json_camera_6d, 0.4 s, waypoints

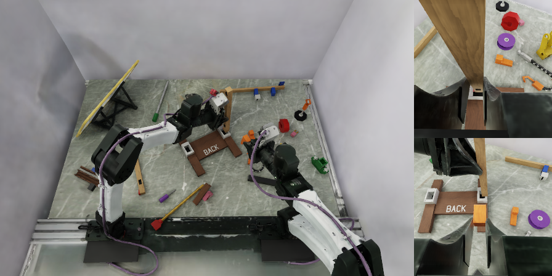R 152 15 912, -47 -65 60, 88 -40 26, 18. L 73 -86 997, 83 -26 49, 49 75 -43, 20. Camera 963, 1 -51 -86
{"right": {"position": [0.152, 0.015, 0.912], "rotation": [-0.072, -0.653, -0.754, 0.881, -0.395, 0.259], "gripper": 0.018}, "left": {"position": [0.073, -0.086, 0.997], "rotation": [0.252, -0.602, -0.758, 0.494, 0.753, -0.434], "gripper": 0.020}}

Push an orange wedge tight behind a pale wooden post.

{"right": {"position": [0.152, 0.015, 0.912], "rotation": [-0.073, -0.654, -0.753, 0.882, -0.395, 0.258], "gripper": 0.000}, "left": {"position": [0.070, -0.090, 0.986], "rotation": [0.296, -0.628, -0.720, 0.489, 0.747, -0.450], "gripper": 0.000}}
